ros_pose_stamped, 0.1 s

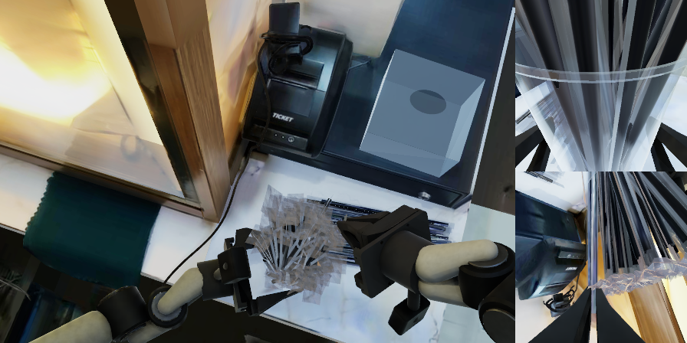R 406 -3 225, 33 66 -68, -75 61 24, 4. L 372 51 51, 47 -88 -8, -88 -47 0, 75. Camera 204 54 984, 30 9 -95, 29 -96 0
right_pose: {position: {x: 0.4055, y: -0.0030, z: 0.2251}, orientation: {x: -0.349, y: 0.846, z: 0.266, w: 0.302}}
right_gripper: {position: 0.0037}
left_pose: {position: {x: 0.3717, y: 0.0506, z: 0.0514}, orientation: {x: 0.630, y: -0.379, z: 0.582, w: 0.347}}
left_gripper: {position: 0.0751}

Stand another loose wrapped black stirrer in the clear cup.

right_pose: {position: {x: 0.4032, y: -0.0009, z: 0.2082}, orientation: {x: -0.359, y: 0.841, z: 0.273, w: 0.300}}
right_gripper: {position: 0.0000}
left_gripper: {position: 0.0685}
